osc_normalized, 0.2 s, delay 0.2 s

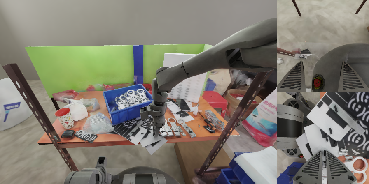R 340 -74 15, 0 1 -100, 100 9 0, 11. L 215 224 -228, 41 0 -91, 0 -100 0, 119. Base. Camera -121 24 587, 86 1 -50, 0 -100 -1

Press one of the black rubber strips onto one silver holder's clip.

[0.013, 0.001, -0.010, -0.002, -0.010, 0.006, 0.80, 0.000, 0.000, 0.000, 0.000, 0.000, 0.000, -0.98, 0.000, 0.000, 0.000]
